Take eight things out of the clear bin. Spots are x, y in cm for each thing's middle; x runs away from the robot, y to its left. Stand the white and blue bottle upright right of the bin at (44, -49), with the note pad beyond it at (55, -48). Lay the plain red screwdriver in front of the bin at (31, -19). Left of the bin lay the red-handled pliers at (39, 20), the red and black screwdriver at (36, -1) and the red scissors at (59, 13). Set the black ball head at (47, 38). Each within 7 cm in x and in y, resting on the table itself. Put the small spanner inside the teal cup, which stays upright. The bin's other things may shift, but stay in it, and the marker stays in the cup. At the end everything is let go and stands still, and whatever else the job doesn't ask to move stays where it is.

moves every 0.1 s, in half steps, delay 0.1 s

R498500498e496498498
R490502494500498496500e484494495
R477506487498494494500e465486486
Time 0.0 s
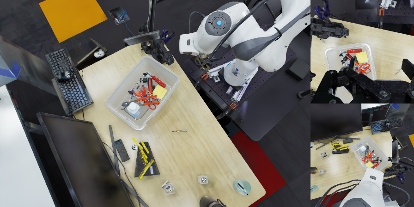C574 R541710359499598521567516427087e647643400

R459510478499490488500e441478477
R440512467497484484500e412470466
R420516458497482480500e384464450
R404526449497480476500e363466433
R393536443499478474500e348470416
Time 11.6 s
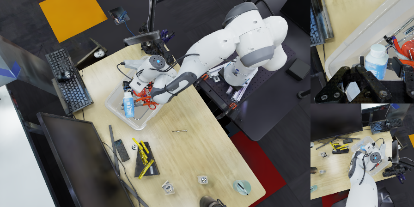C574 R461780350454589496586545522056e578655354

R500486500
R500488500
R500488500
R500492500
R500494500
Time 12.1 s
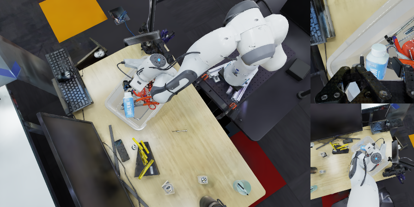C574 R461779350454588495586546522056e579654355

hold
hold
R500504498
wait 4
R498520502498500498500
R498538504498498496500
R494556504498496496500
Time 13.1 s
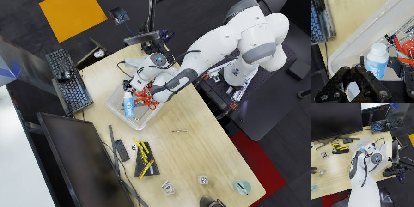C574 R462778350454588494586546522056e578654356

R486566507498496496500
R478558507
R468550504
R464542500
R464538498
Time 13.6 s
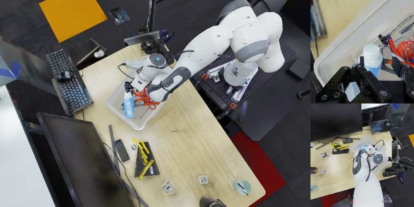C574 R463788351457590491587544523056e573657358

R466532496
R468530498
R468528500
R470528501
R470528501
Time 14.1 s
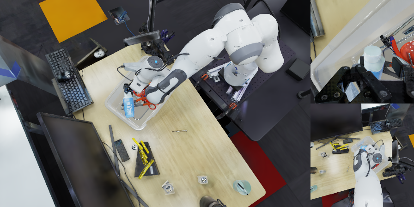C574 R461791350457590491587544523056e570660358

R472524501
R474520503
R476514503
R478512503
R478510501
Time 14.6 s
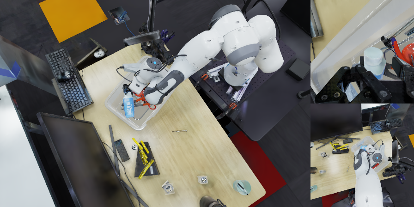C574 R460794350457590491587544523056e568662358

R480510501
R482510501
R488508501
R492506502
hold
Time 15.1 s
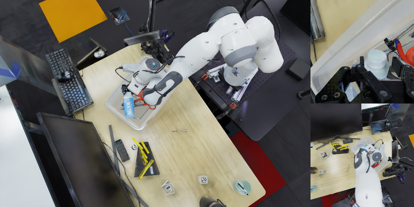C574 R457795350456589492586545523056e566663357

hold
R502496500
R504496498
R504496500
R504496500
R504496500
R504496500
R504496500
R504496500
R500504498498498498500
R496512498
R492520498
R488528497
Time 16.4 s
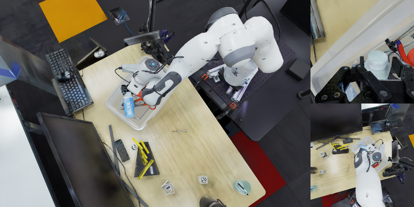C574 R457796350456589491586545524056e565664358

R488526497
R488524497
R488520497
R488516497
R490514498
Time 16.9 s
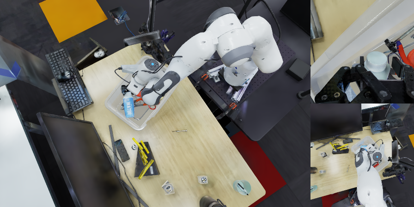C574 R456797350456590491586544524056e564665358

R492512498
R494510498
R496506500
R498500500500498500460
R500498500500498500460
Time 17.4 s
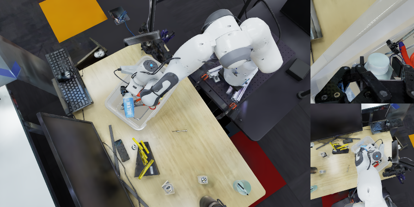C574 R455799350457590491586544524056e563667358

R502496500500498500460
R502496500500500500460
R504496500500500500461
R504496500500500500461
R504496500500500500461
